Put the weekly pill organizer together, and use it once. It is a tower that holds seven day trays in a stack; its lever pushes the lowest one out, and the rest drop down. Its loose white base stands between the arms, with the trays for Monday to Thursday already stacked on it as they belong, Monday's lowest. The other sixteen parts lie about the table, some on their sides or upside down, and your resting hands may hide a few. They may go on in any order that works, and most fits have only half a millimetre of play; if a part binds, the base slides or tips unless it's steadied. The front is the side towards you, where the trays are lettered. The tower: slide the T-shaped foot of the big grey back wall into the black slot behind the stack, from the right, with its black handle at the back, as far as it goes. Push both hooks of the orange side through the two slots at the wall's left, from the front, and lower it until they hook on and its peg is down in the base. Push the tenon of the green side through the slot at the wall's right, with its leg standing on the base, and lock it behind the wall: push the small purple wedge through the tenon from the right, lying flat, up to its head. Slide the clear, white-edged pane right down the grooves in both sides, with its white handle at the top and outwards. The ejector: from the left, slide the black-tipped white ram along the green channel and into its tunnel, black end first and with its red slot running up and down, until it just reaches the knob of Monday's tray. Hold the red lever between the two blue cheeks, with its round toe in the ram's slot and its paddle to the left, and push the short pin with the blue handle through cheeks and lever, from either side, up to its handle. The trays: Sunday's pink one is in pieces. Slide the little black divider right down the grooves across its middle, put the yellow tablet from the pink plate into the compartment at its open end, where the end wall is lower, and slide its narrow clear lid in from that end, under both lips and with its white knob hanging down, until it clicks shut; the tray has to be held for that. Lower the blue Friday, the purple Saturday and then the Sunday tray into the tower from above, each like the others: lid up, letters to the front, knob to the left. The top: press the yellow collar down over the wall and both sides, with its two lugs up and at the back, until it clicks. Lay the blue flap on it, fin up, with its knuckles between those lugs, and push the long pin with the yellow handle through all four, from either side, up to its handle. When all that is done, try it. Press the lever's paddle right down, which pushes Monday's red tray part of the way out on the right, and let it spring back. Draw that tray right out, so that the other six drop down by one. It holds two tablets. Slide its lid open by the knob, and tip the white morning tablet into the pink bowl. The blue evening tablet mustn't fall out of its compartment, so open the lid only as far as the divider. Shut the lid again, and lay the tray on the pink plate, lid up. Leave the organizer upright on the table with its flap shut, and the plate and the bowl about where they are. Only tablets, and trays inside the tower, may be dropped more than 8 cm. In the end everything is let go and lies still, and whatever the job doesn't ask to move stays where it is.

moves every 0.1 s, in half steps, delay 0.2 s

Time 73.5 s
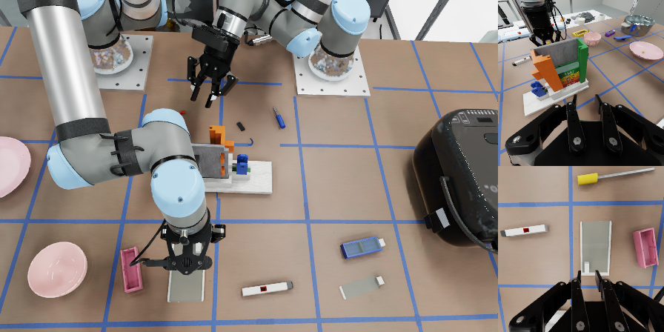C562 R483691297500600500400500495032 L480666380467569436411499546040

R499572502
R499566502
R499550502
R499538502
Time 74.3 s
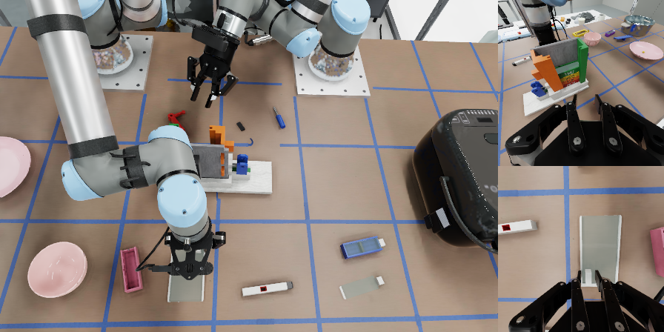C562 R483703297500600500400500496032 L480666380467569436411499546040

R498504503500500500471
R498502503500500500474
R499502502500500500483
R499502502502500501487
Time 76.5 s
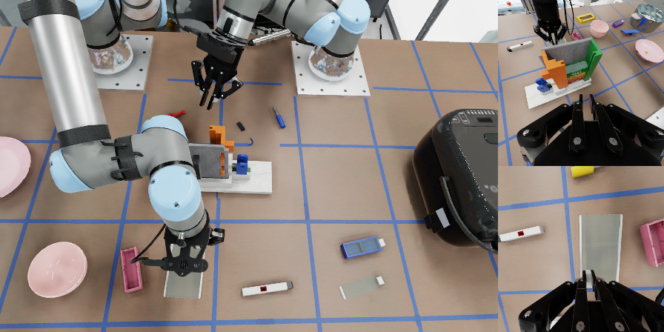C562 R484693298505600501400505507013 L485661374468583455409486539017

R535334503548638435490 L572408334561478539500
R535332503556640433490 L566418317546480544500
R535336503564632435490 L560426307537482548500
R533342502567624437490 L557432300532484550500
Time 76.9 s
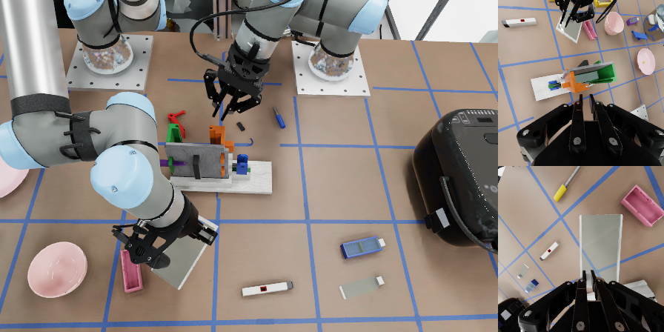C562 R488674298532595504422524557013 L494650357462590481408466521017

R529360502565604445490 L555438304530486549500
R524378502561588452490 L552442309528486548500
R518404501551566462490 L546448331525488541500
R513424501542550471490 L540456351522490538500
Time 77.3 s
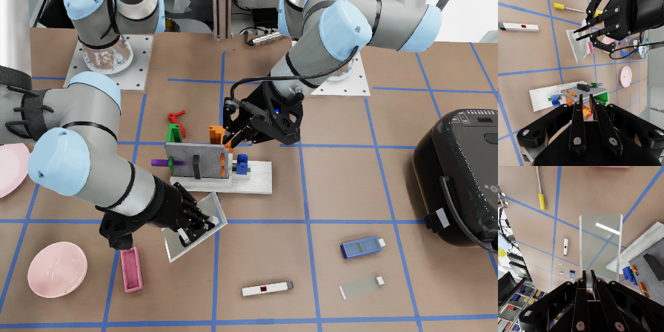C562 R492656299557582504468518593013 L500641334445583491416446509017

R507450499527532481490 L533466383518492529500
R504468500518520489490 L526474409513494521500
R502480501508510493490 L517482441508496514500
R500488500504504497490 L509488464504498509500
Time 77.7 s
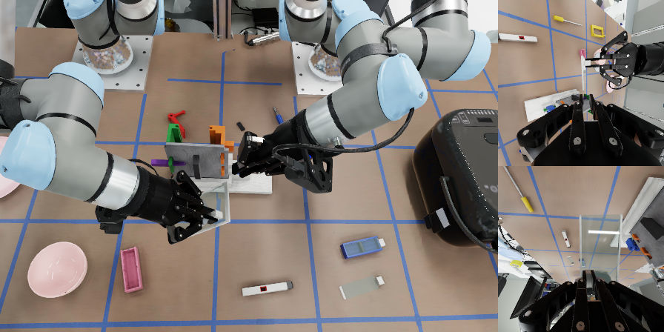C562 R494647299569573503492503600013 L505636316433574496426433499017

R498492499 L505494480
R498494499 L503496490
R498494499 L501498494
R498494499
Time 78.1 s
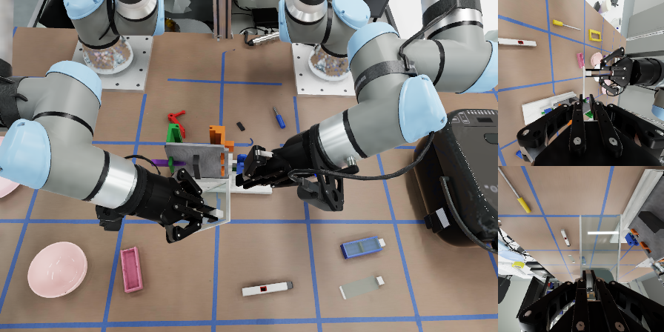C562 R495646299570571504495500600013 L507634310430571497429430497017

hold
hold
hold
hold
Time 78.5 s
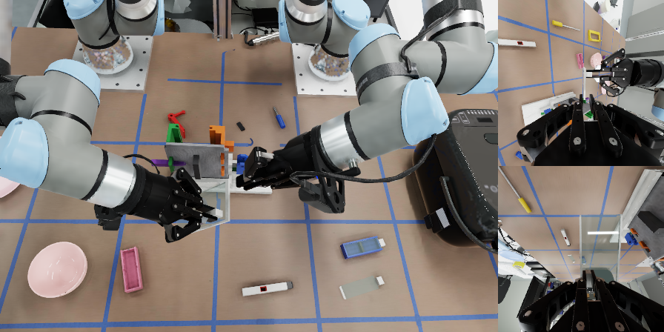C562 R494645299570571503495500600013 L507634310429571497429429497017

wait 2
L487514502
L474528501
L463538500
L456546501
L456546501
L459544500
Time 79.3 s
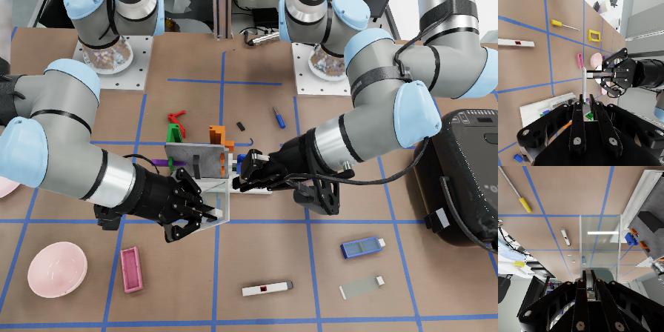C562 R494645299570571503495500600013 L505636310429571496429429497017

L463538500
L468534500
L477526501
L483518502
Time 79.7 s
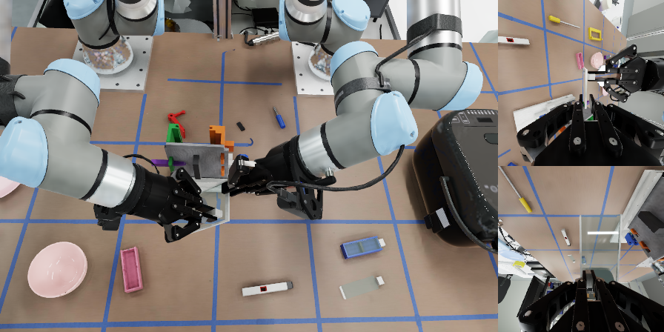C562 R494645299570571503495500600013 L500641309429571496429429497017

L490512501500500500482
L495508502500500500482
L496504503500500500482
L498504503
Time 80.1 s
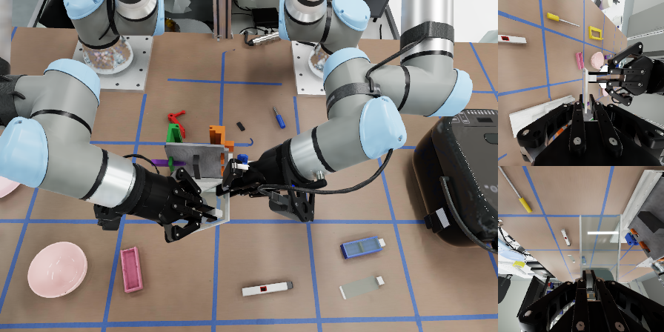C562 R494645299570571503495500600013 L498643309429571496430429497017

L498502503500500500491
L498502503500500500495
L499500502500500500495
L499500502502500501495
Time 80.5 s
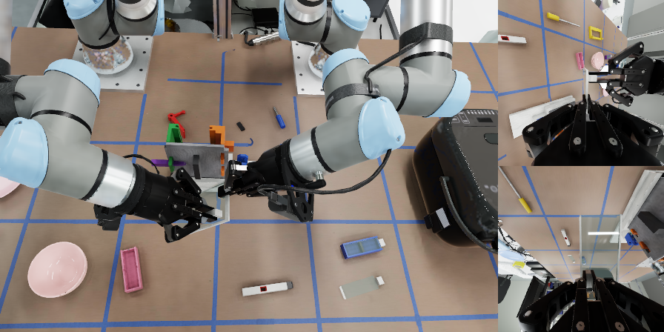C562 R494645299570571503495500600013 L497644309429571496429429497005

hold
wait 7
R501498498500500500514
R501498498500500500514
R501498498500500500514
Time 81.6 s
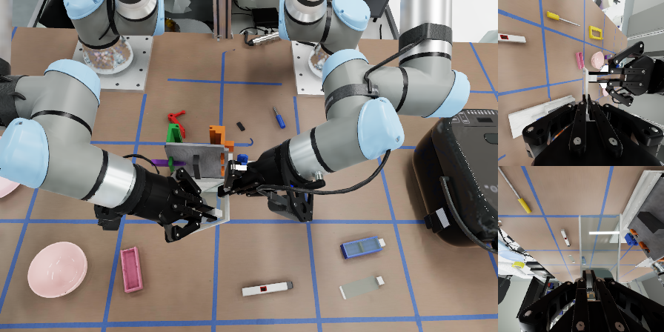C562 R494645299570571504495500600013 L497644310429570496430429496005

R501496498500500500514
R501496498498500499512
hold
hold
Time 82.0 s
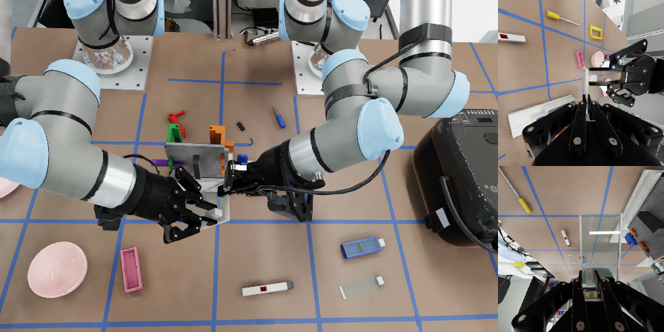C562 R494645299570571504495500600027 L497644310429570497430429496005

hold
hold
hold
hold
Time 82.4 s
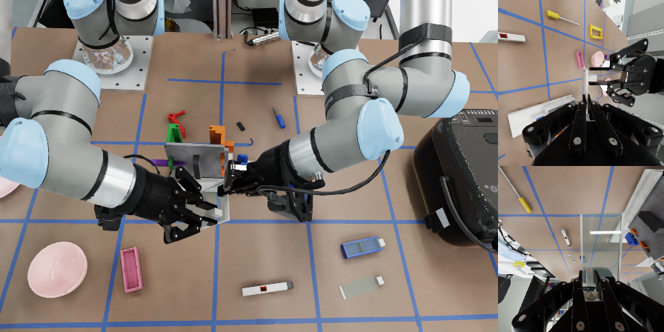C562 R495645299570571503495500600027 L497644310429570497430429496005

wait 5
R485488498
R471474498
R442458506494494499500
R415446512483486497500
R393472536457464494500 L496486511491508492495
R380502559432444490500 L494472524483518486495
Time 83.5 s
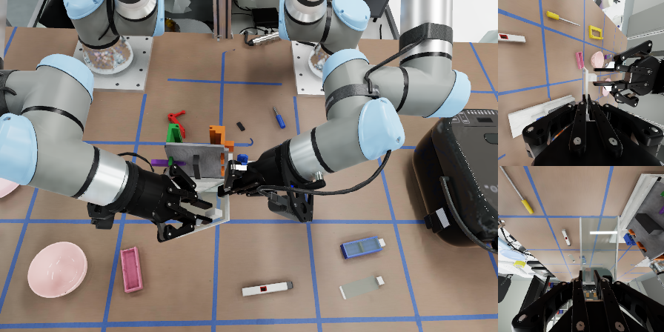C562 R491642299570571503494501600027 L497644310429570497430429496005

R371532579413428488500 L486442549467538472495
R367552590399418487500 L479412571454554463495
R366562597390414489500 L473388593446576454495
R365568601384412490500 L469372609441590446495
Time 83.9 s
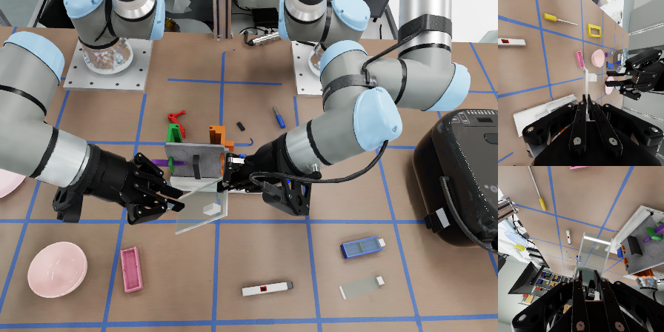C562 R477641304572569501475525594027 L497641312433574497426433506005

R371572604376410492500 L467372621442608440495
R374576610370408494500 L465378632443618434495
R389580617361406495500 L465400641447630431495
R400586625352402498500 L465420645451638429495
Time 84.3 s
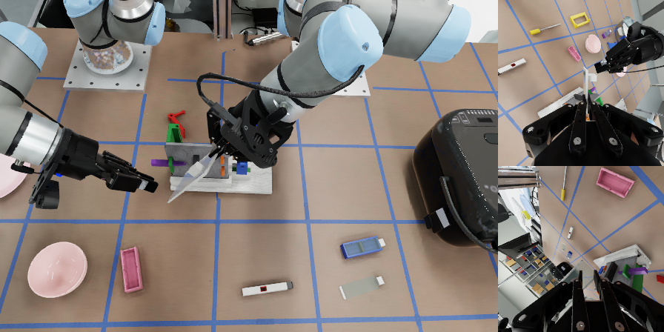C562 R462648315576565497451561562027 L493628324449586499423456546005

R420590634342398499500 L465442641463636431495
R439594642333394500500 L469460634473632434495
R462600650323390504500 L473478613483614445495
R479604656313388506500 L478494593491596454495
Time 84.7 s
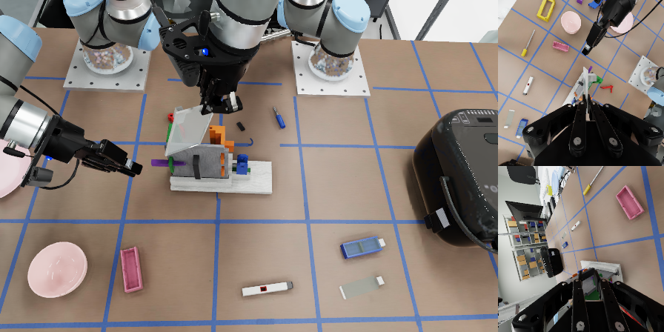C562 R452655326579561492440579512027 L488618341477597501453488588005

R493604659310390508500 L485512563495566468495
R504606660306392511500 L489524540497542480495
R509600652317400512500 L494522522499522490495
R514594643326408512500 L498518512498510495495
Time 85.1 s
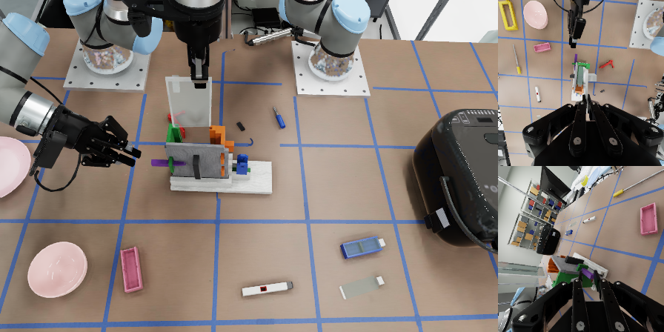C562 R448663338582557488444571457027 L485617352497600501492499600005

R516582626346420512500 L499514506
R516568607365432512500 L500508504
R515552584397448509500 L501504503
R512536560425464506500
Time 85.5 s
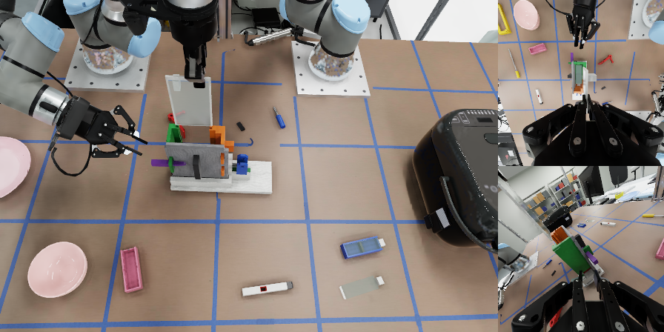C562 R448671350584551484462536415027 L485619354501600500498500600005

R507522536454478504500
R504512521476488502500
R501506510488494500500
R502504505496498500500
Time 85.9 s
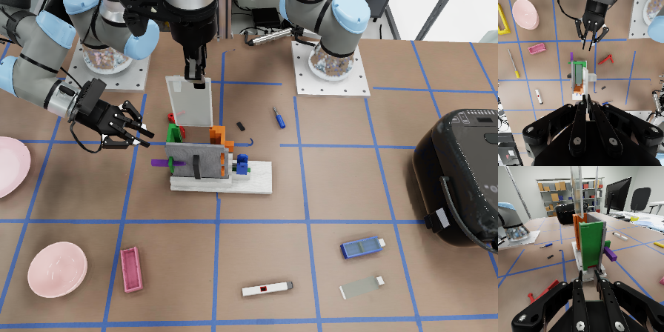C562 R450676358586548481477503403027 L485620354501600500498500600005

hold
hold
hold
hold
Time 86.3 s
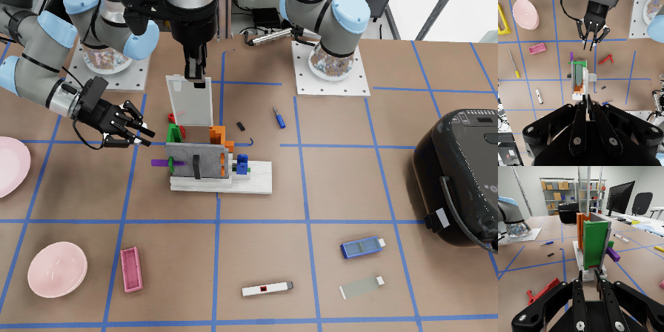C562 R450677359586547481479499402027 L485620354501600500499500600005

hold
L497506501501502498495
L496512500501506498495
L496514500
L496516500
L498514499
L498514499
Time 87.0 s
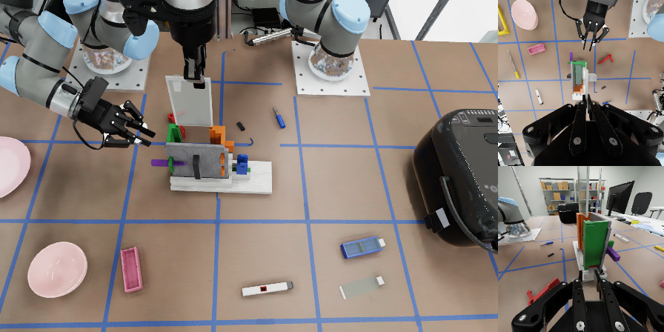C562 R450677359586547481479500402027 L485620354501600500500500600005

L500514500
L500514500
L500510500
L500508500
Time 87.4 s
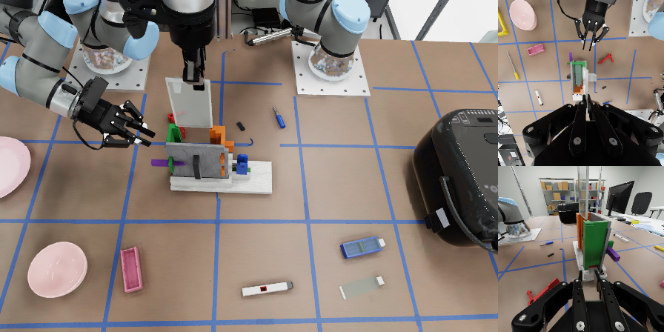C562 R450677359586547481479500402027 L485622354501600500501500600005

L500506500
L498504499
hold
hold
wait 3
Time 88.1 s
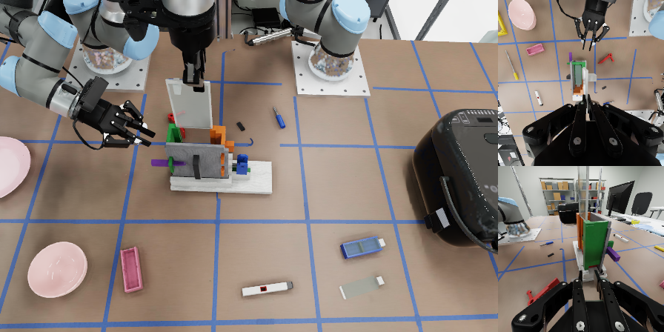C562 R450677359586547481479500402027 L484623354502600500501500600005

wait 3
L500508500
L500516500
L500528500
L502536501
L502548501
L502558501
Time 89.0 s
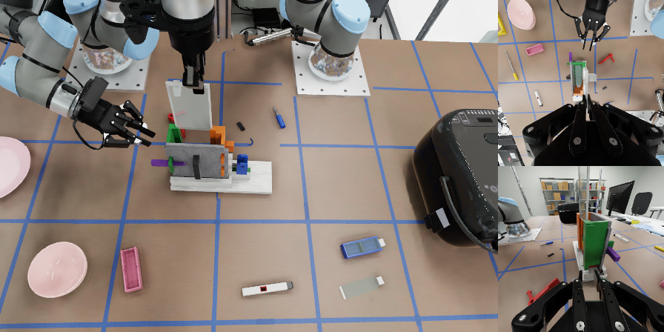C562 R450677359586547481479500402027 L484624354502600500501500600005

L502568501
L502574501
L502576501
L502578501
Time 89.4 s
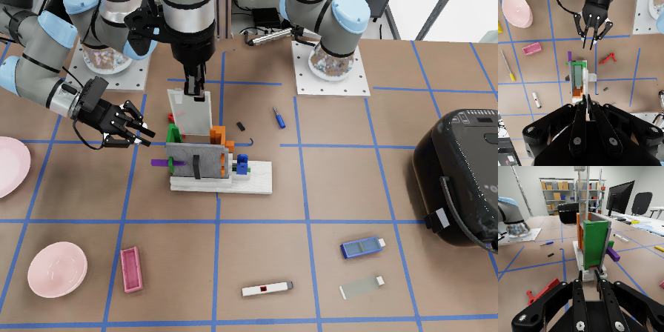C562 R450677359586547481479500402027 L484631354502600500501500600005

L502578501
L502580501
L502580501
L502580501
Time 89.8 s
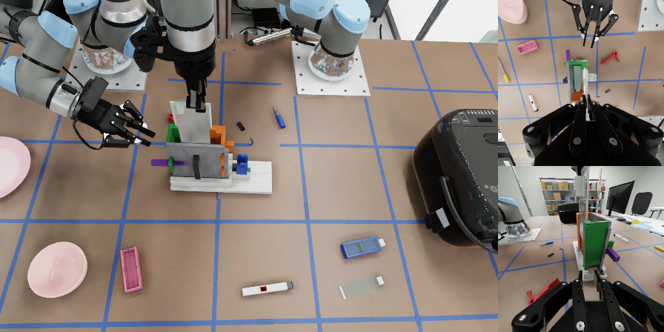C562 R450677359586547481479500402027 L484640354502600500501500600005

L502580501
L502578501
L502574501
L502568501
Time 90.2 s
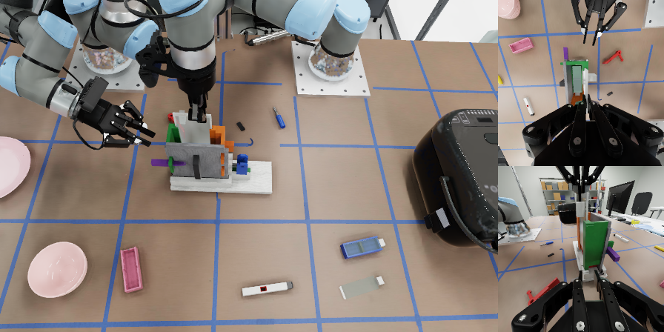C562 R450677359586547481479500402027 L484649354502600500501500600005

L502556501
L502544501
L502532501
L503526499
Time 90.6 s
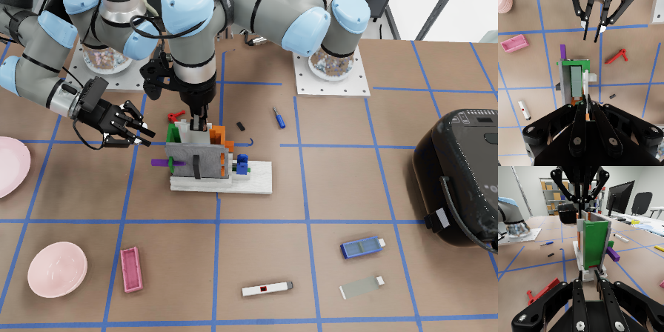C562 R450677359586547481479500402027 L484657354502600500501500600005

L503518499
L503512499
L502508501
L502504501
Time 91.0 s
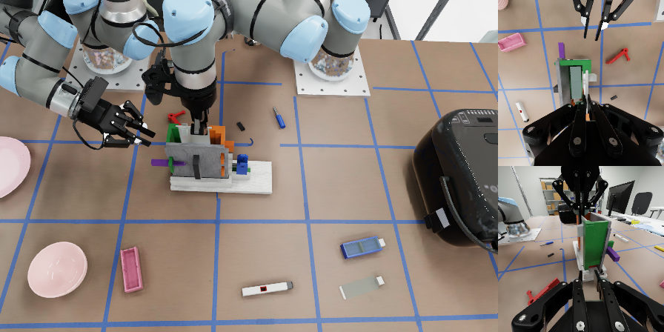C562 R450677359586547481479500402027 L484660354502600500501500600005

L502504501
L503504504
L503504504
L503504504
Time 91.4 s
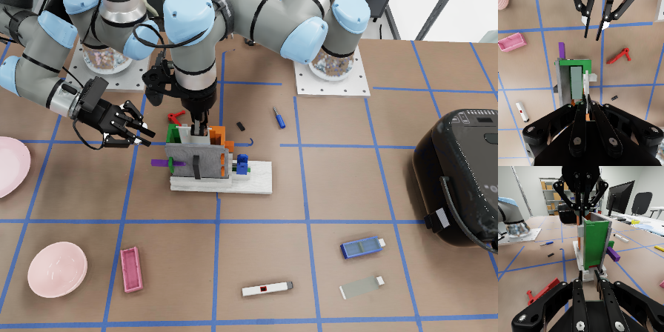C562 R450677359586547481479500402027 L484660354501600499501501600005

L503504504
L503504504
L503504504
L503504504
L503504504
L503502504501500498514
L503502504501500498512
L503502504501500498512
L503502504503500499512
L501500503502500501507
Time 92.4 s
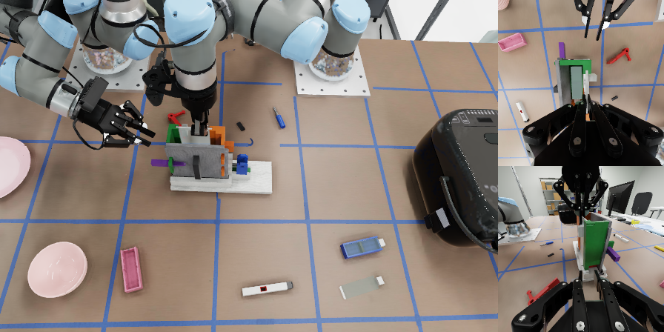C562 R450677359586547481479500402027 L484661354501600499501501600007

hold
hold
hold
hold
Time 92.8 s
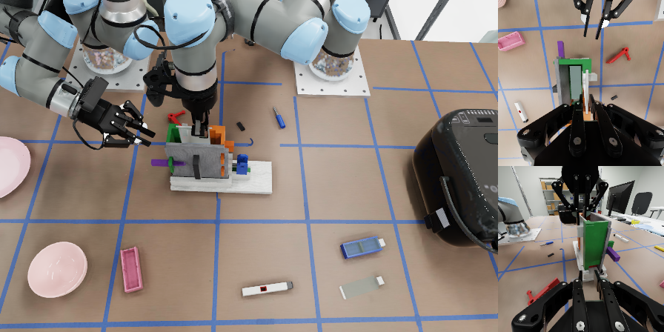C562 R450677359586547481479500402027 L485661355502600500501500600017

hold
L498476499
L498456499
L514422478498498499519
L531394458498494499519
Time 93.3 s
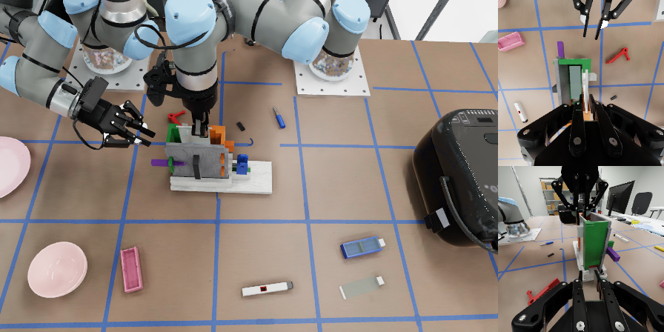C562 R450677359586547481479500402027 L485660355501600501501499600017

L558386420498490499519
L582386390500486500519
L594424360500484500510
L597460339499484502500
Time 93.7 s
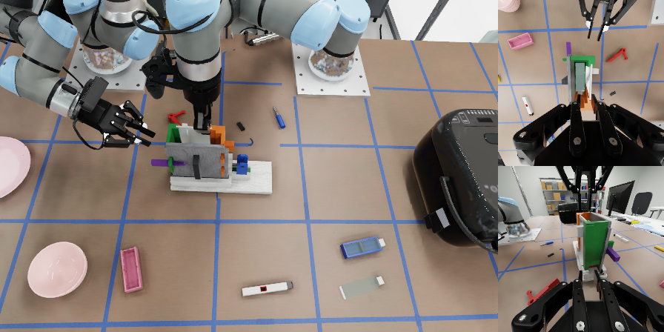C562 R450677359586547481479500402027 L488650350501600500499500600030

L586522330500486500500
L573568328500488500500
L562604328500490500500
L554624331499492502500
